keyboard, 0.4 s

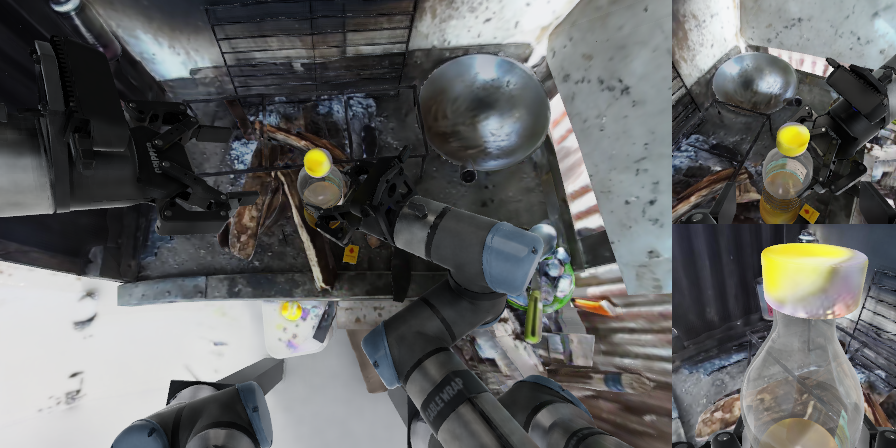R -38 486 213, -75 44 49, 54 -4 84, 69. L -118 321 172, 69 65 33, 43 0 -90, 88. Camera 813, -3 95 30, 100 3 0

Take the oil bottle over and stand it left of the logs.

R> x40 L> a1
